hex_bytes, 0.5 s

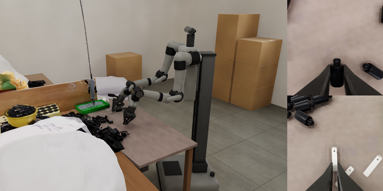R -241 801 1848, -51 72 -47, -55 15 82, 6. L -126 783 1593, -38 93 1, -27 -12 96, 19. Base. Camera 822, 0 34 94, 100 0 0

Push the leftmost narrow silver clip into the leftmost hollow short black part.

8497A46D595B7BAA86F958F3AF883F5F2785645FFF800800800
